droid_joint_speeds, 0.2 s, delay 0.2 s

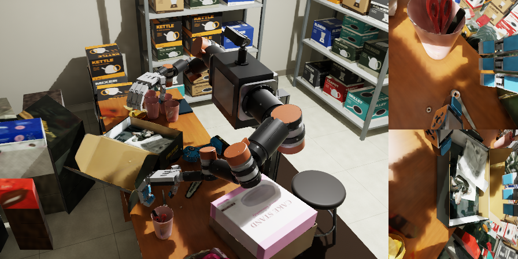R joints 119 -43 43 107 -41 0 -86, 393 -313 251, 5 15 -99, -98 -17 -7, 126, tips -101 -38 149, -153 -186 136, -124 -205 133, -97 -224 130. L joints -164 -63 16 95 22 -39 92, 505 279 90, 6 32 -94, 100 -9 3, 55, tips -101 61 138, -109 131 141, -79 142 138, -51 155 134. Camera 786 1472 1305, -28 -78 -56, -94 34 0

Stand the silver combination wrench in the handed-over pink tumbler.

[0.00, 0.00, 0.00, 0.00, 0.00, 0.00, 0.00, 0.10, 0.000, 0.000, 0.000, 0.000, 0.000, 0.000, 0.000, 0.000, 0.000, 0.000, 0.000, 0.000, 0.09, 0.06, -0.19, 0.02, -0.09, 0.04, 0.24, 0.62, 0.000, 0.000, 0.000, 0.000, 0.000, 0.000, 0.000, 0.000, 0.000, 0.000, 0.000, 0.000]
